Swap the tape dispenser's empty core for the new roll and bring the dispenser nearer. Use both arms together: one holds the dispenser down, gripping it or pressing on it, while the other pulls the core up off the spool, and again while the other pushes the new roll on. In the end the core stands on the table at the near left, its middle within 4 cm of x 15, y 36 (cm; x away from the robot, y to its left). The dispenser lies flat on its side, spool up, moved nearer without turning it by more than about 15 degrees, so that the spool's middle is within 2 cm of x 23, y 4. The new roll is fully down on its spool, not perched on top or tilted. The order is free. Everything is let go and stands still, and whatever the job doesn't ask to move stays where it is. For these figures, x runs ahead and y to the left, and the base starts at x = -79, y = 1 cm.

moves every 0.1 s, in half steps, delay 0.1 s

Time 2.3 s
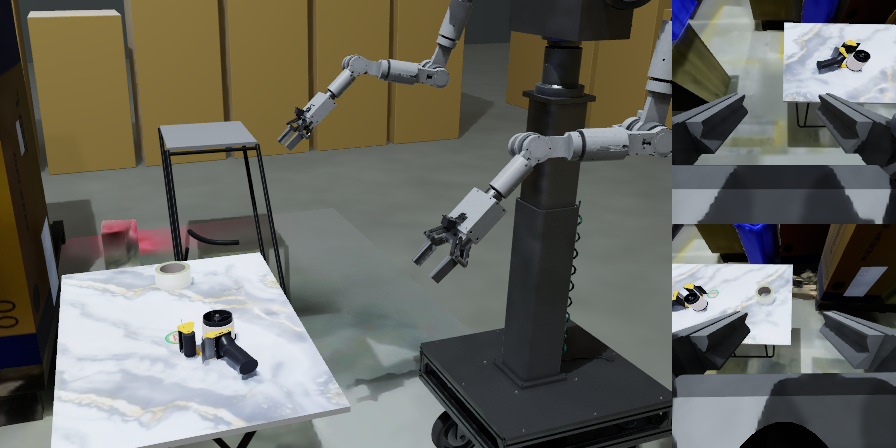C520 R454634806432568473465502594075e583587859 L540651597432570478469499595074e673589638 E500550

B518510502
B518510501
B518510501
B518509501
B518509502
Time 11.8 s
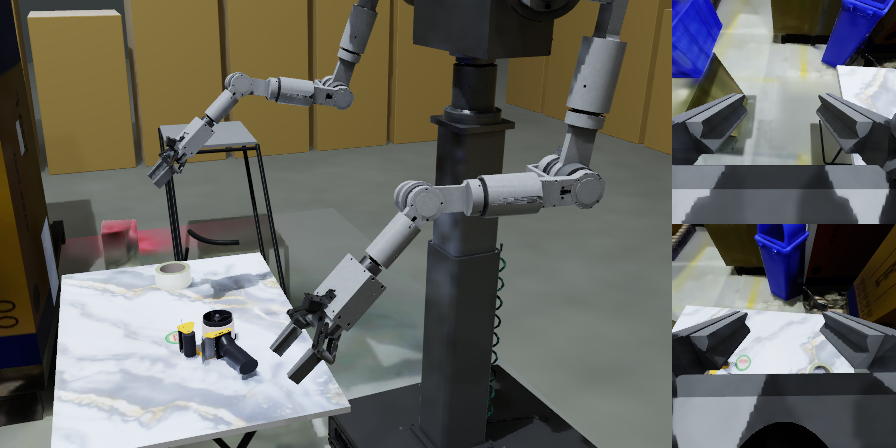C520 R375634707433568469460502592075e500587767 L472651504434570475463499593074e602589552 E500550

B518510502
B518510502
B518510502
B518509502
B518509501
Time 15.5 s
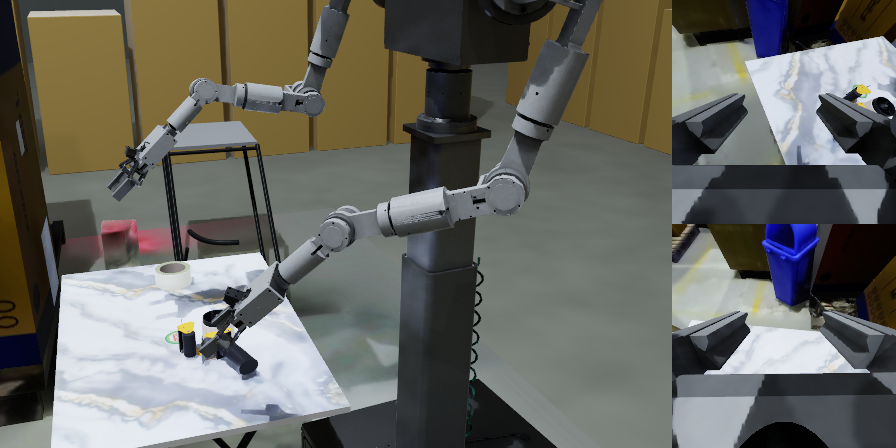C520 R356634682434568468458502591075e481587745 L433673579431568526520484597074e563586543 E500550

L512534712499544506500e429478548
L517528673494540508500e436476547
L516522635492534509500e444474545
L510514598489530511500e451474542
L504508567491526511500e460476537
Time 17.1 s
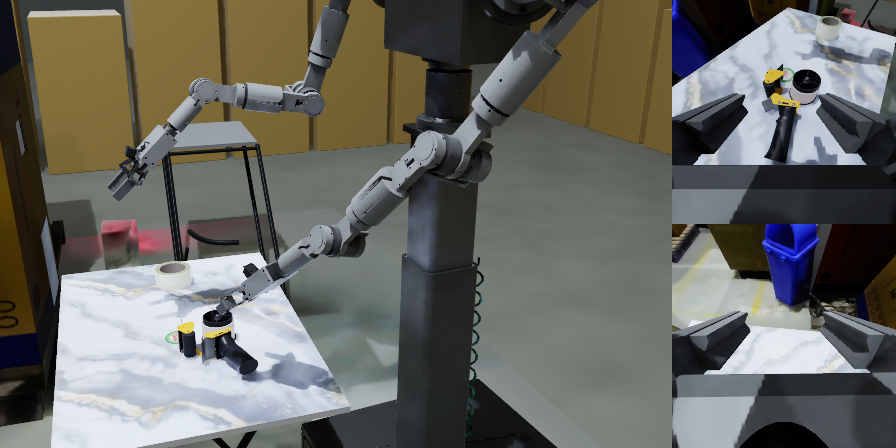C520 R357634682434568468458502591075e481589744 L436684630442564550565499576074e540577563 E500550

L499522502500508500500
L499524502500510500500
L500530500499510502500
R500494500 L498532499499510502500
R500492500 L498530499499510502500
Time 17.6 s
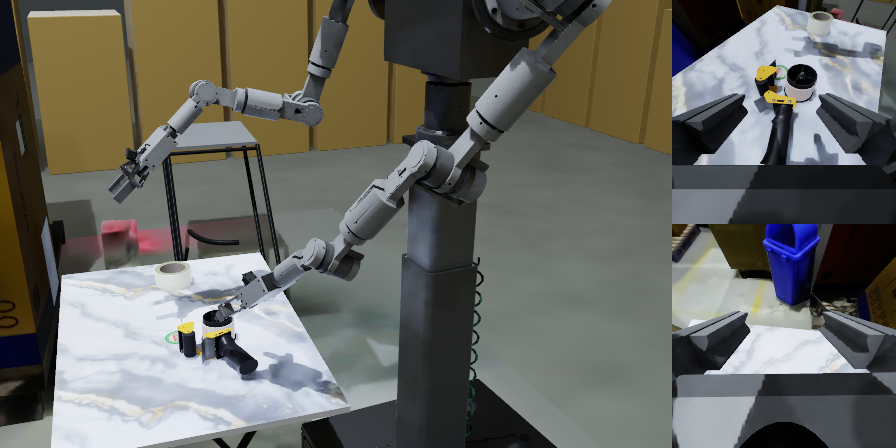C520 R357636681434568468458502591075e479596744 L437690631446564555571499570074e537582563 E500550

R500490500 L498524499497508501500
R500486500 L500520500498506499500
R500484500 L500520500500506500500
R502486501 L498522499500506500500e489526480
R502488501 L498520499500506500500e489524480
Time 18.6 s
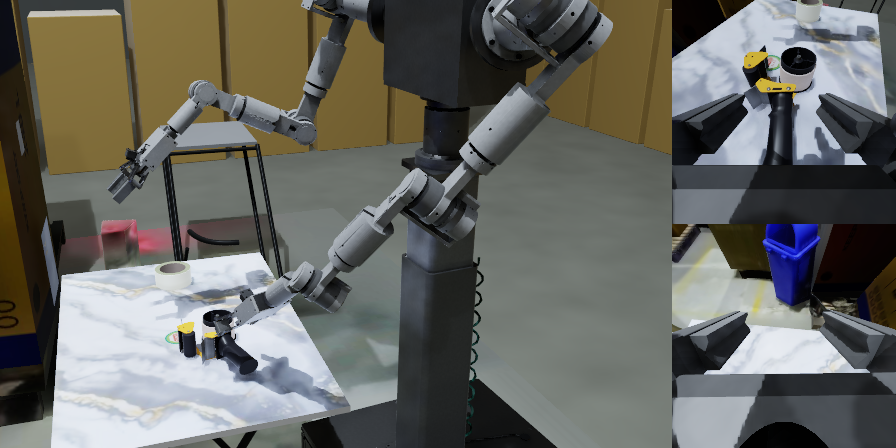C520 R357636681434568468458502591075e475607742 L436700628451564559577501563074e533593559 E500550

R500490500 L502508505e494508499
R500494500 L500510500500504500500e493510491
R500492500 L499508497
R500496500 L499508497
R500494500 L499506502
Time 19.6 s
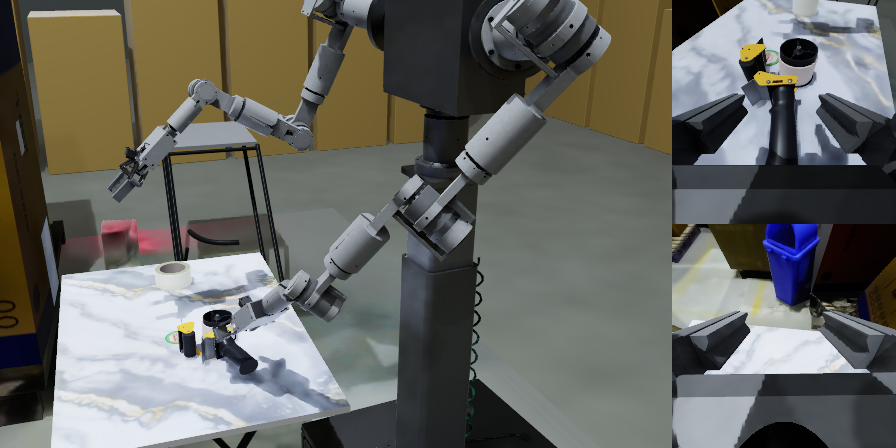C520 R357635681434568468458502591075e473611741 L436703630454564562580500560074e531596559 E500550

L498506499500502500500e490506487
L499508497
L499508497500502500500
L502506501e489506489
L500506500500502500500
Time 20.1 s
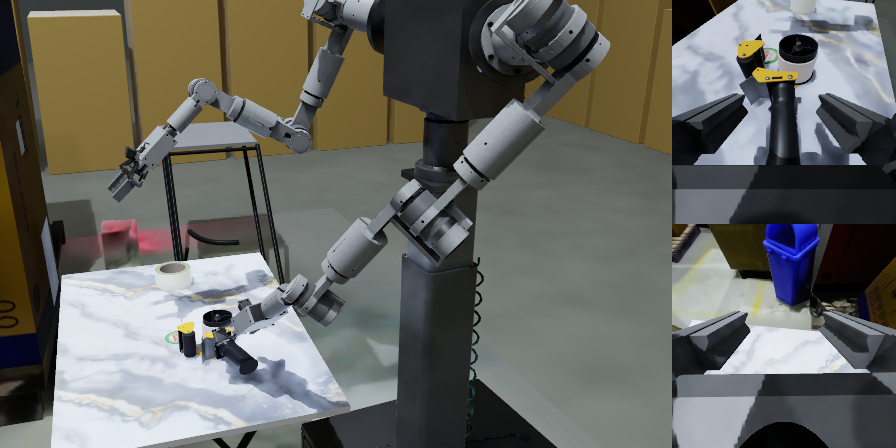C520 R357635681434568468458502591075e472613741 L437704631455563563582500558074e530597558 E500550

L497504497
hold
hold
hold
hold
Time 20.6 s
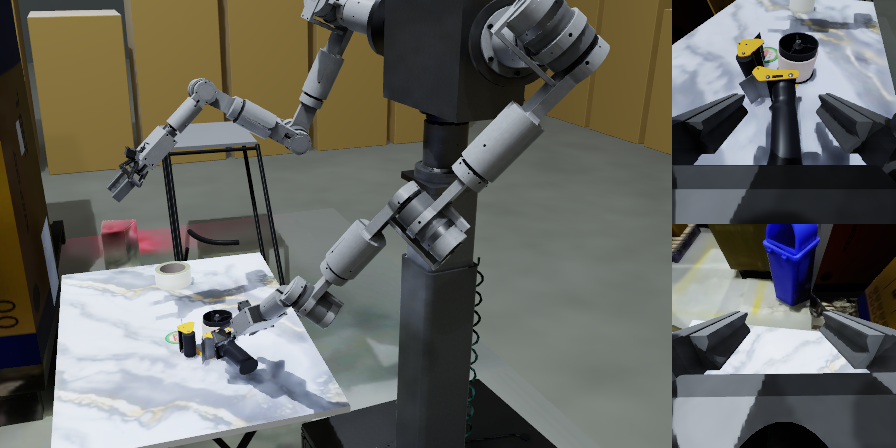C520 R357635681434568468458502591075e472613741 L436705629455564563582500558074e529598557 E500550

hold
hold
hold
L501512503
L501524503
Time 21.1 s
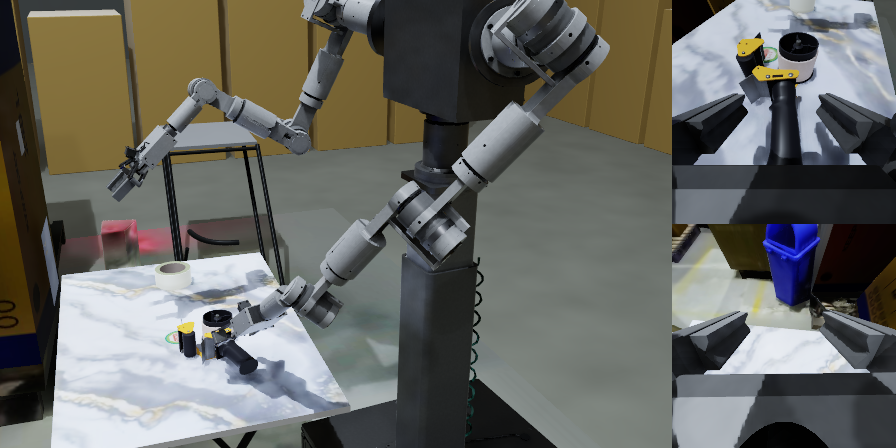C520 R357634681434568468458502591075e471614740 L436706630455564563582500558074e529599557 E500550

L501524503
L501522503e490516487
R500496500 L500520500e488516486
R500494500 L500518500
R500492500 L500518500
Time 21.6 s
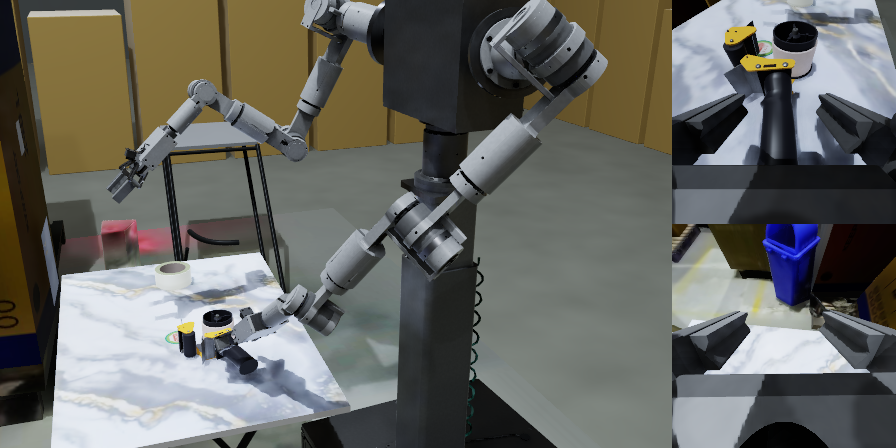C520 R356636681434568468458502591075e469618740 L436711631456564563582500558074e528603556 E500550

R500492500 L499518502
R500494500 L500516500
R500494500 L500514500499500497500
R502492501 L501512503e493508497
R500492500 L502512501
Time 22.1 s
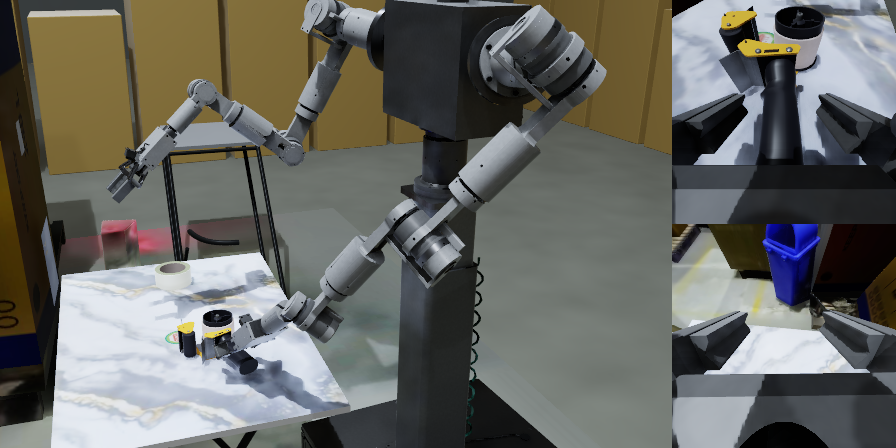C520 R356635681434568468458502591075e467621739 L437715632456564563582499558074e528606557 E500550

R500494500 L500510500
L498508499
L500506500
R500496500 L500508500
L500508500
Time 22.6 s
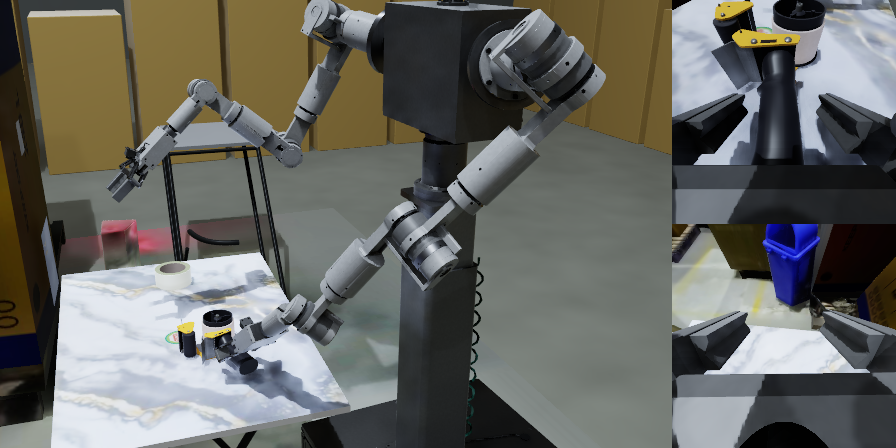C520 R356635681434568468458502591075e466622738 L436717631456565562582500558074e528608558 E500550

L500508500
L500506500e490500493
L501506498e490498498
L499506497
L500506500
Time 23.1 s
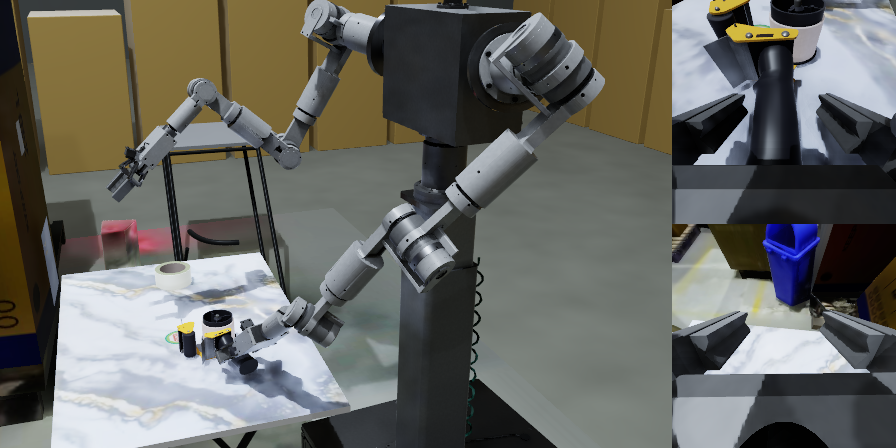C520 R356635681434568468458502591075e465623738 L437718632456564563582499558074e527609557 E500550

L500506500
L500506500
L498508499e490502498
L500508500
L498504499
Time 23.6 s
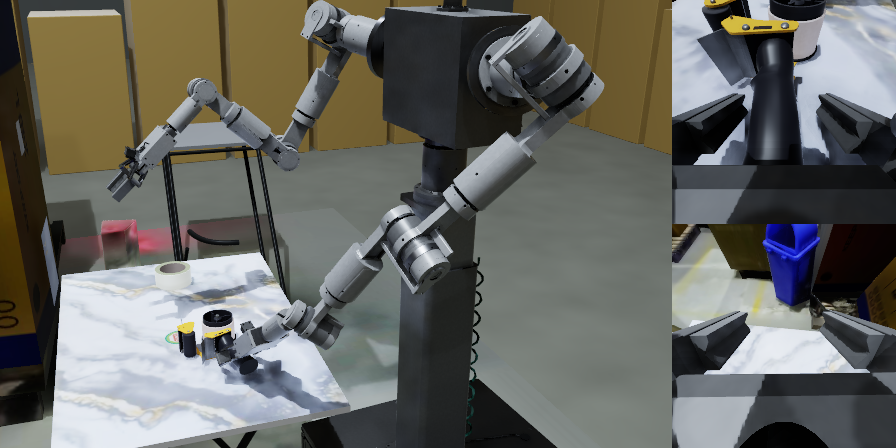C520 R356635681434568468458502591075e464624738 L437720632456564563582499558074e526609558 E500550

hold
hold
hold
hold
hold
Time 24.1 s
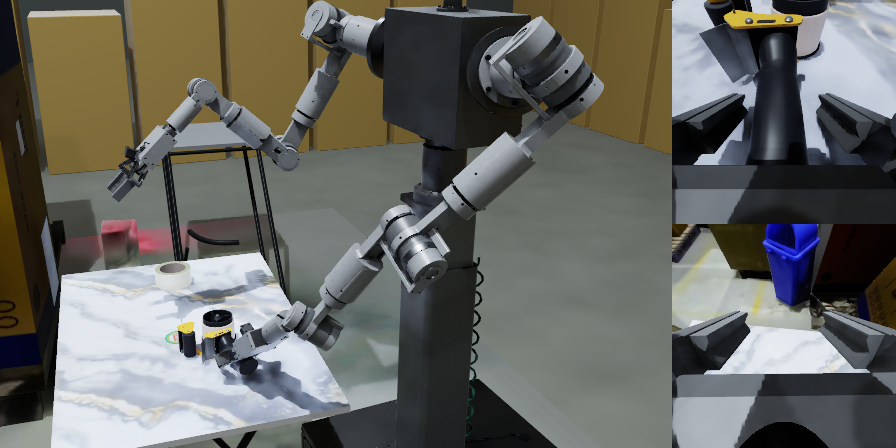C520 R356635681434568468458502591075e464624738 L436720631456565562582500558074e526610558 E500550

L500500500502500501460
L498500499502500501460
L498502499500500500460
L500500500500502500460
L500500500500502500460
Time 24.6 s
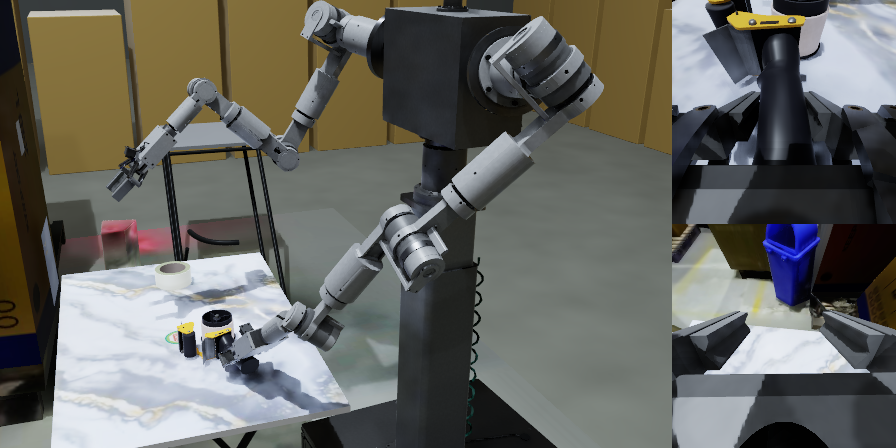C520 R356635681434568468458502591075e464624738 L436720631456564563582499558044e526609559 E500550

L500502500500500500460
hold
hold
hold
hold
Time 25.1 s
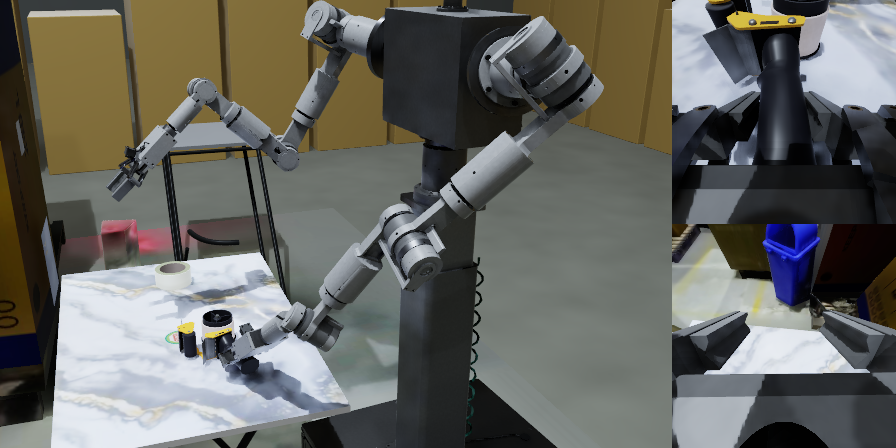C520 R356635681434568468458502591075e464624738 L436720631456564563582499558044e525609559 E500550

hold
hold
L500494500
L502490501
L506492511
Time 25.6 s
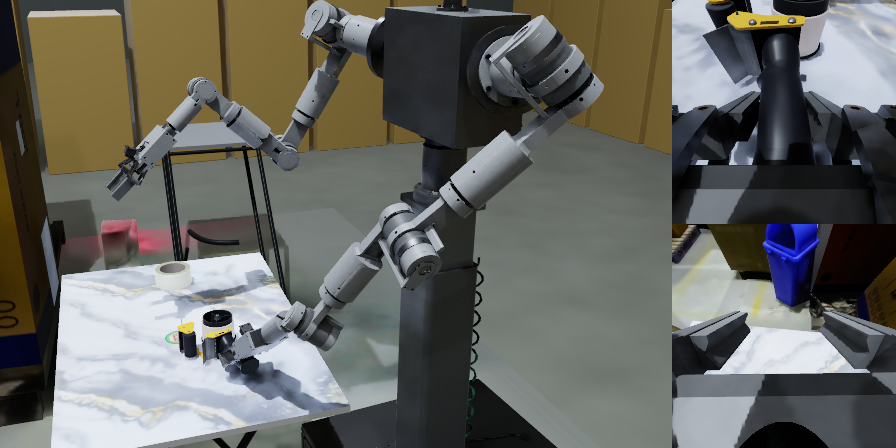C520 R356634681434567468458502591075e464624738 L437719630456565562582499558044e526609559 E500550

L512496523
L516498524
L511498515
L511498515e482486475
L514500519e476484470
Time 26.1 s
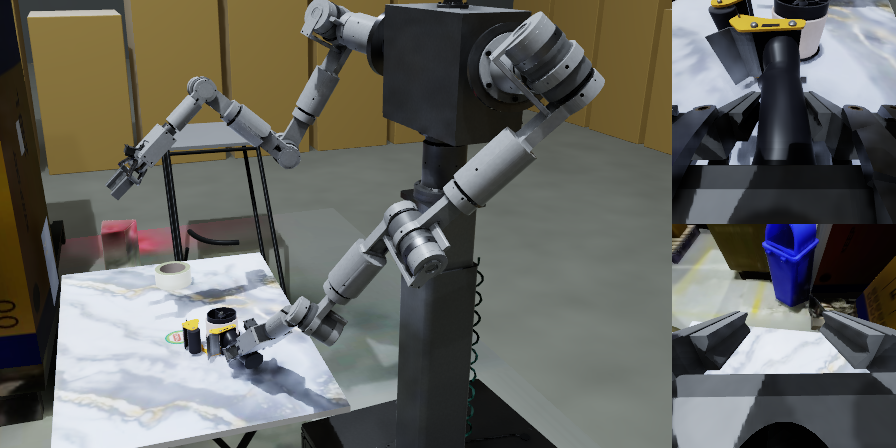C520 R356634682434568468458502591075e464623738 L439720635456565562582500558044e527608560 E500550

L509496519
L510498517
L510498517
L509500515
L508500512
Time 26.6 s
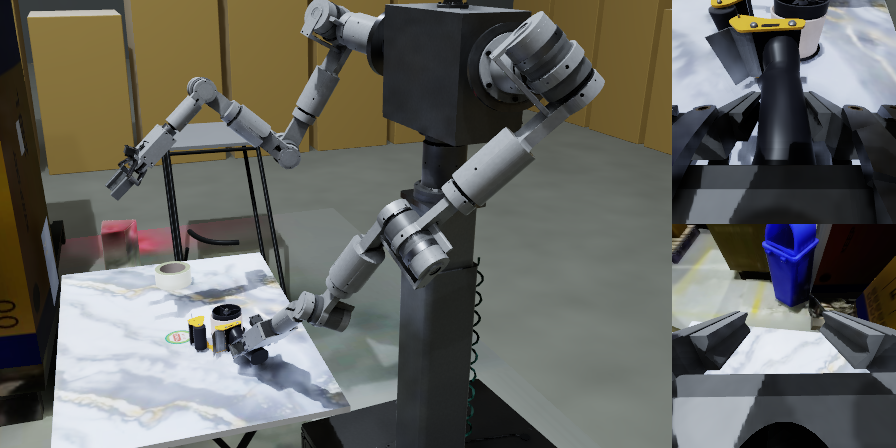C520 R356634682434568468458502591075e464623738 L441719639456565562581500558044e525606558 E500550

L508500512
L509500510
L507500509
L505500509
L507500509
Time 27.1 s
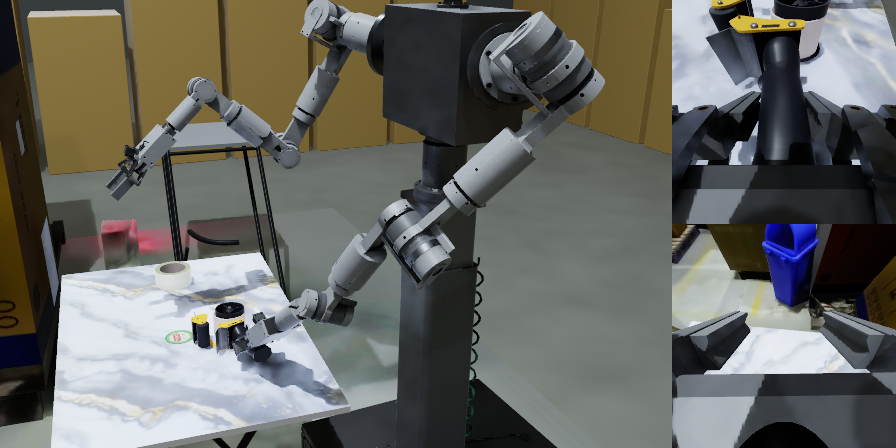C520 R356634682434568468458502591075e464623738 L443719642456565562581500558044e525607558 E500550

L506500507
L506500507
L506500507
L504500506
L504500506
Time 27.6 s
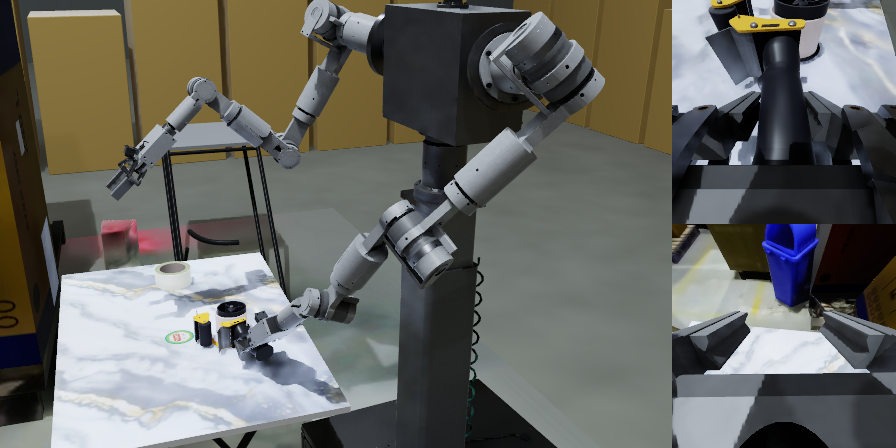C520 R356634682434568468458502591075e464623738 L444719643456565562581500558044e526607559 E500550

L504500506
L504500506
L506500507
L506500507
L503500503
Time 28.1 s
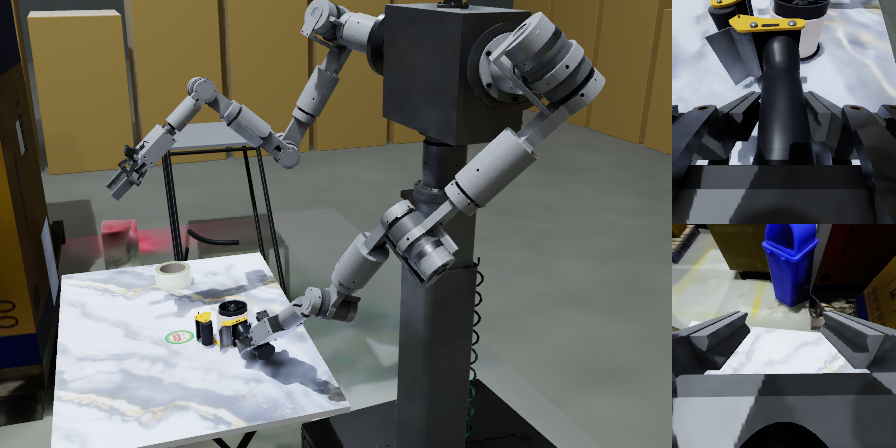C520 R356634682434568468458502591075e464623738 L444719645456565562581500558044e527607560 E500550

L503502503
L501504503
L501504503
L503502503
L503502503
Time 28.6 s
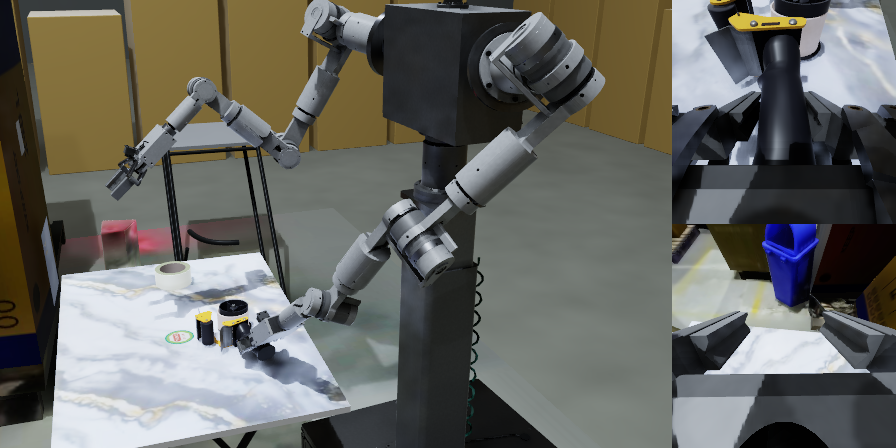C520 R356634682434568468458502591075e464623738 L444720645456564562581499559044e528608562 E500550

hold
hold
hold
hold
R518522488504494495500e504500502
R566586463516480483500e512506507
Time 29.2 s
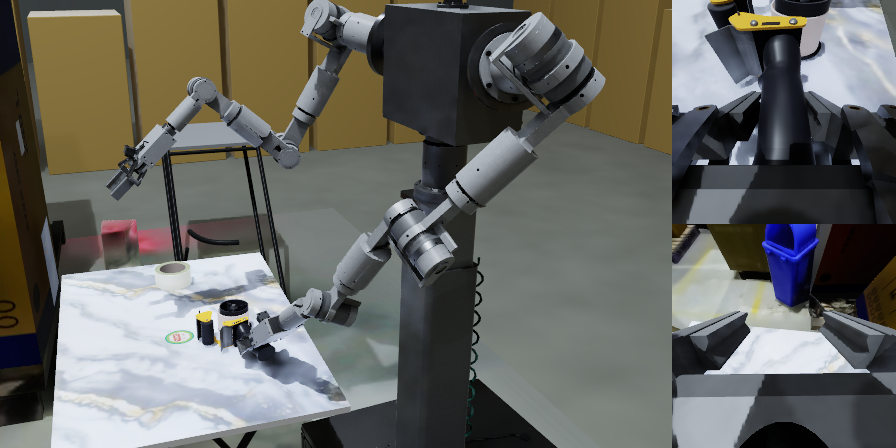C520 R357636681435569468457501590075e466623739 L444720645456564562581500558043e528608563 E500550

R629658447531464468500e522510514
R688706457544452458500e530512522
R729722489551446452500e535514526
R744710529552446450500e536514528
R728672561548452455500e532510527
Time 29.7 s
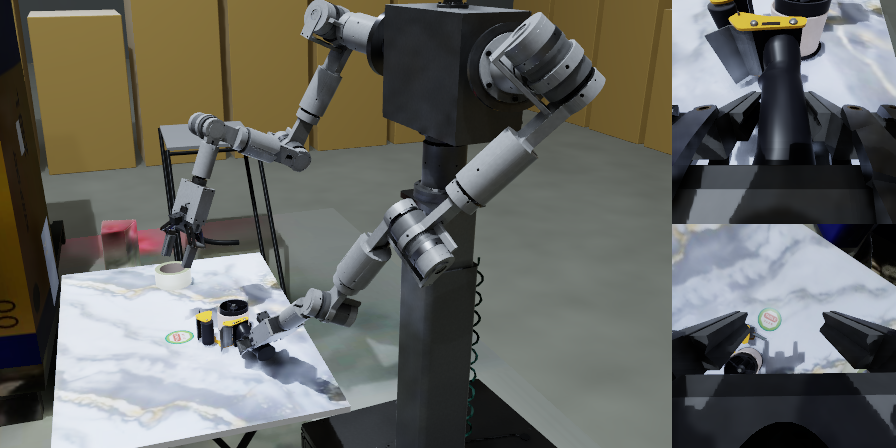C520 R409688676481597484421494561075e472626743 L444720645456564562581500558043e528608563 E500550

R682620572539464465500e525508522
R611566552523478477500e516504513
R540522519508492492500e507502505
R505504504
R500500500
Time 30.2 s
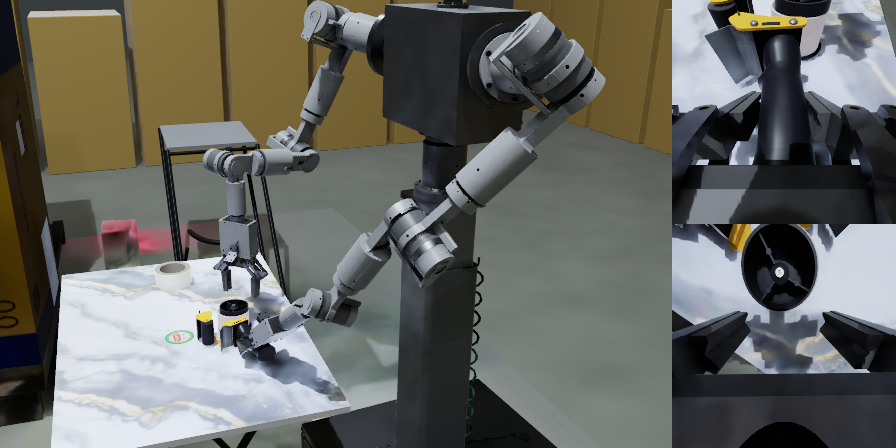C520 R435705686500600501411500545075e476627747 L444720645456564562581500558043e528608563 E500550

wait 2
R503506499
R503514497
R504518495
R504516495
R502514496
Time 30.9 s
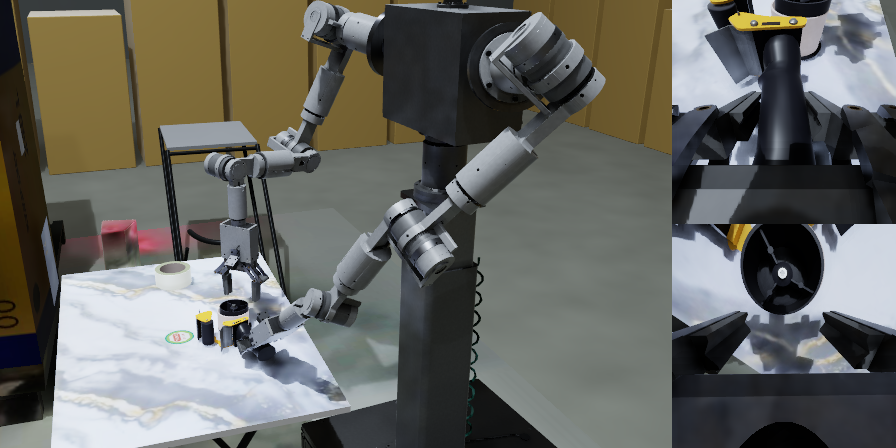C520 R435709685500600501411500545075e477628747 L444720645456564562581500558043e528608563 E500550

R501516498
R501518498
R501518498
R500512500
R498510499
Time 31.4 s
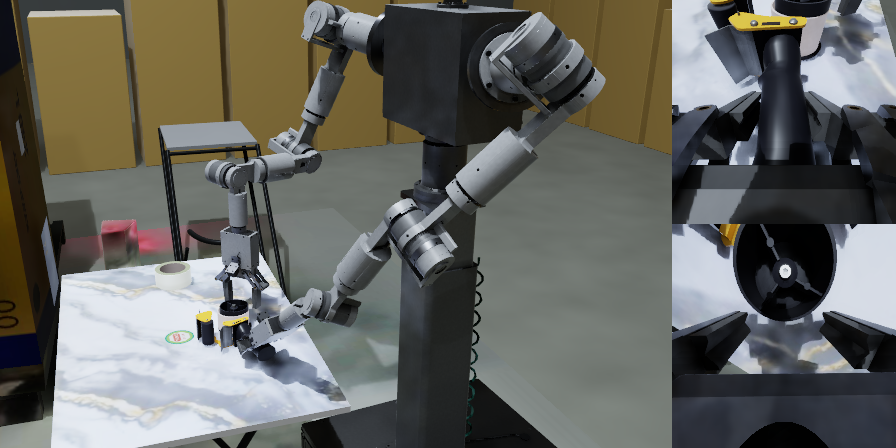C520 R436713685500600501411500545075e478628746 L444720645456564562581500558043e528608563 E500550

R499514497
R499514497
R499512497
R499510497
R499506497
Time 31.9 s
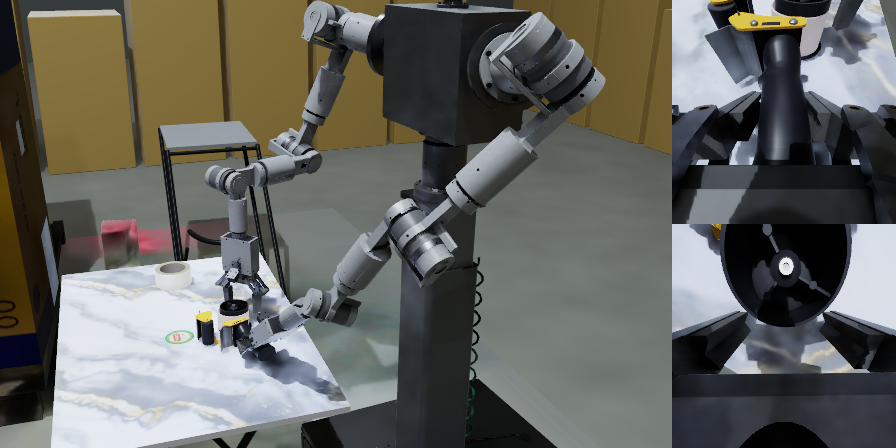C520 R436717685500600501411500545075e478628745 L444720645456564562581500558043e528608563 E500550

R498504495
R497504492
R497502492
R498502495
R498504495
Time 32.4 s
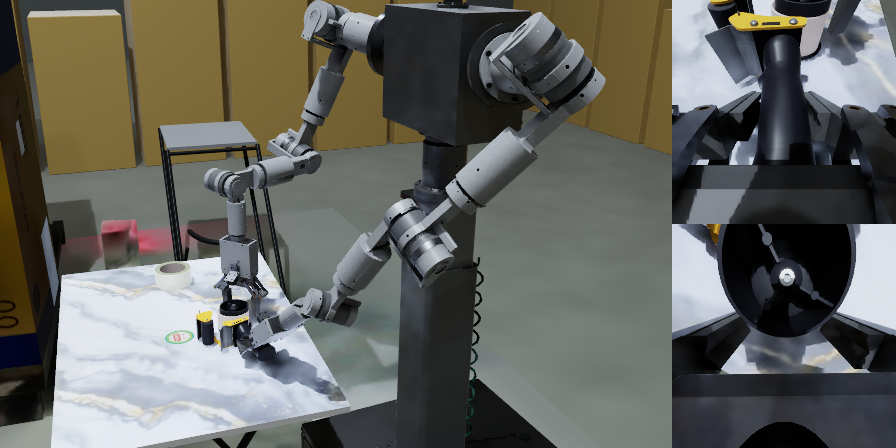C520 R435718683500600501411500545075e477628744 L444720645456564562581500558043e528608563 E500550

R498504495
R498500495
R497500497
R498502495
R498502495
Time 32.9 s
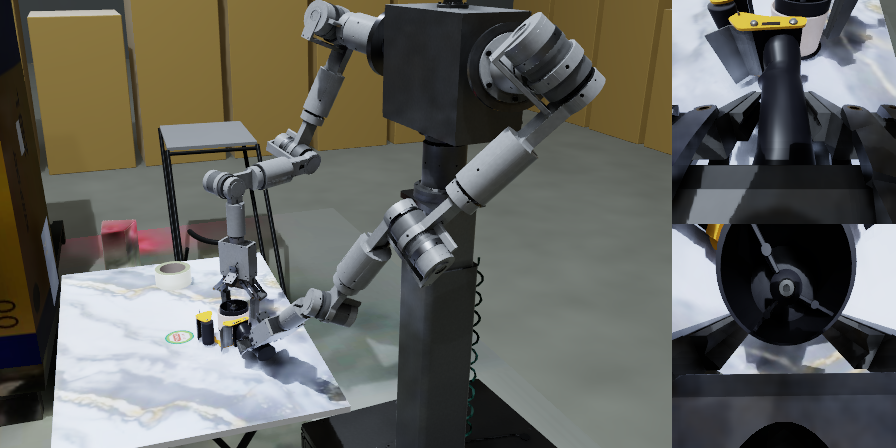C520 R434719682500600501411500545075e477628743 L444720645456564562581500558043e528608563 E500550

R498502495
R496502494
R496502494
R498500495
hold
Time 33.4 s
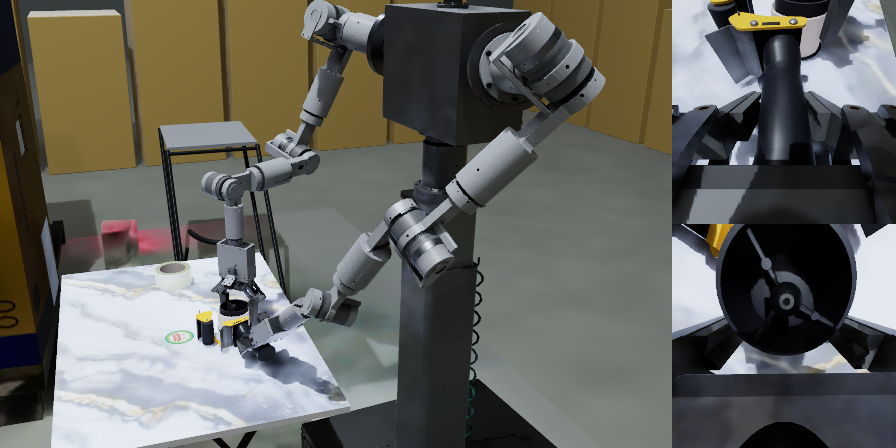C520 R434719681500600501411500545075e476627741 L444720645456564562581500558043e528608563 E500550

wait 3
R498500499501500498493
R500500500501500498493
R500500500500500500493
R500500500500500500504
hold
